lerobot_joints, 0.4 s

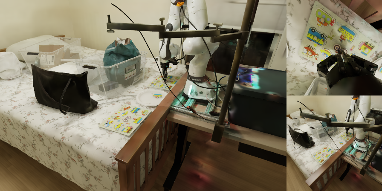R joints -34 21 -3 -155 -18 172 -49, 304 -213 33, -7 -1 -100, -51 86 2, 12. Camera -228 1201 718, 41 -77 -49, -88 -47 0
{"j1.pos": -33.9, "j2.pos": 21.4, "j3.pos": -3.0, "j4.pos": -154.6, "j5.pos": -18.1, "j6.pos": 172.5, "j7.pos": -48.7, "grip.pos": 14}

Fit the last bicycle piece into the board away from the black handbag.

{"j1.pos": -33.8, "j2.pos": 22.2, "j3.pos": -3.2, "j4.pos": -154.2, "j5.pos": -18.3, "j6.pos": 172.7, "j7.pos": -48.6, "grip.pos": 0}
